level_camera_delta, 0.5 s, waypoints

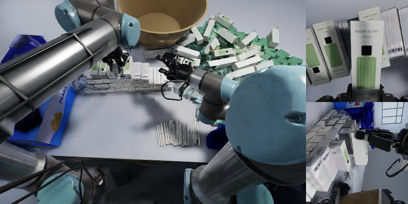R 18 512 424, -75 27 61, -20 -96 18, 67. L -180 547 424, -5 97 -22, 97 -1 -26, 37. Camera 750, -2 91 42, 100 2 0

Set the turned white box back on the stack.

R500500500500500500501 L499505492498485500463
